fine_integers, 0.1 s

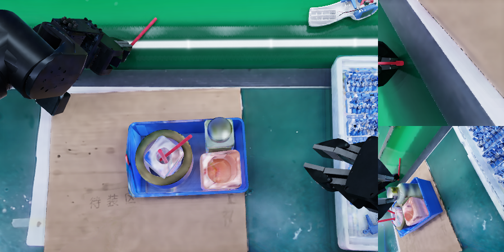R 265 -150 206, 31 56 -77, -87 49 0, 24. L 525 174 3, 38 -33 -86, 65 76 -1, 4. Camera 157 4 844, 24 5 -97, 1 -100 -4
26525,-15045,20580,-12716,21625,4546,2382,52528,17392,268,9148,24723,-2552,390

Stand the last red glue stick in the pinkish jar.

26546,-15050,20590,-12712,21616,4554,2406,52381,17404,1374,9154,24719,-2546,0
